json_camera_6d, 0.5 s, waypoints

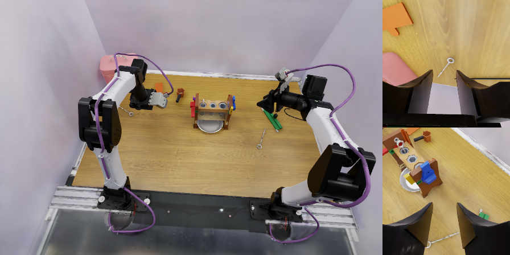R 299 -115 832, -67 -35 65, 69 -61 39, 44. L -239 -109 937, 8 34 94, -17 93 -33, 42. Camera 843, 2 -54 -84
{"right": {"position": [0.299, -0.115, 0.832], "rotation": [-0.259, -0.713, -0.652, 0.692, -0.608, 0.390], "gripper": 0.044}, "left": {"position": [-0.239, -0.109, 0.937], "rotation": [0.982, 0.136, -0.134, -0.173, 0.930, -0.325], "gripper": 0.042}}

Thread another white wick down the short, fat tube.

{"right": {"position": [0.300, -0.112, 0.838], "rotation": [-0.250, -0.728, -0.639, 0.697, -0.593, 0.403], "gripper": 0.045}, "left": {"position": [-0.277, -0.096, 0.962], "rotation": [0.853, 0.521, 0.038, -0.449, 0.768, -0.456], "gripper": 0.041}}
